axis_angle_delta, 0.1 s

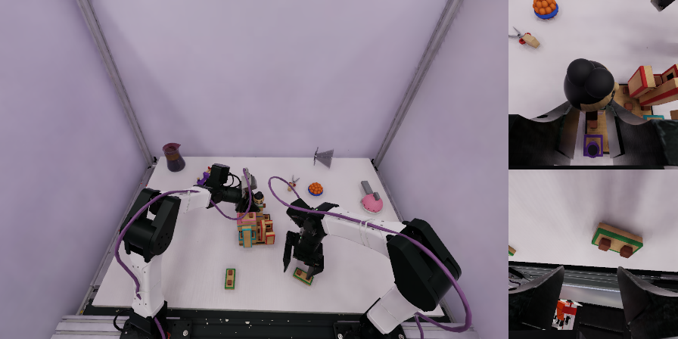R 169 -112 59, -9 19 -98, -22 -96 -17, 71. L 395 15 100, 6 -94 -32, -100 -7 0, 31. Camera -126 16 825, 70 2 -71, 2 -100 -1

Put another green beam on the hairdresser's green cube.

right position: 0.3 -2.3 -0.1; rotation: -0.33 0.56 -0.76 13.9; gripper: 7.1
left position: 0.0 0.0 0.0; rotation: -0.84 0.44 0.30 0.1; gripper: 0.0
